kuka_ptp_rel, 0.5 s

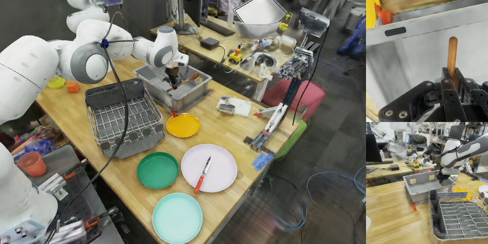R joints 24 67 -7 -56 9 133 19, 773 284 113, 15 8 -99, 8 99 9, 10. Camera 200 -510 822, 44 55 -71, 78 -62 0

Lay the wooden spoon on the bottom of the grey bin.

PTP_REL {A1 -0.19, A2 6.07, A3 0.36, A4 3.51, A5 -0.05, A6 2.46, A7 0.07}
GRIP(0.3)
